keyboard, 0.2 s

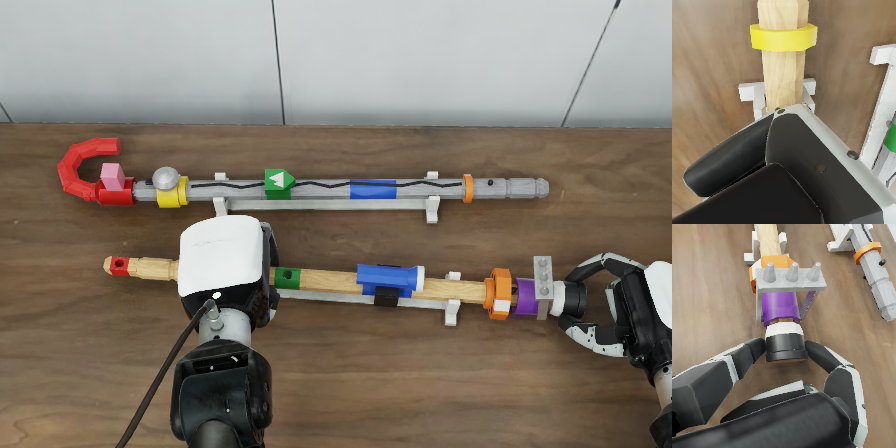R 258 810 324, -59 76 29, 23 -18 96, 36, tips -5 128 181, -7 182 178, -16 123 109, -30 128 112, -51 130 118. L -69 811 351, 32 94 13, 8 -16 98, 21, tips 46 141 167, 43 180 163, 39 129 100, 54 130 101, 76 130 103. Camera 844, 0 89 46, 100 0 0

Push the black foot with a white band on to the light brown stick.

R> d7 q1 x36 L> a4 x21
